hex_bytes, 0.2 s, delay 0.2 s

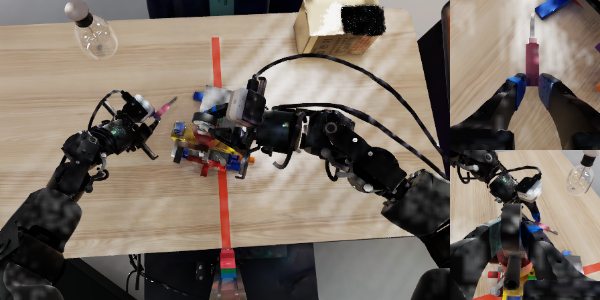R -30 503 163, -91 35 23, 24 -1 97, 14. L -156 698 237, 50 65 57, 67 13 -73, 12. Camera 750, 1 98 22, 100 -1 0

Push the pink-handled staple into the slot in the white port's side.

800800800800800800FFF8B87547A08FA8EA941FFF
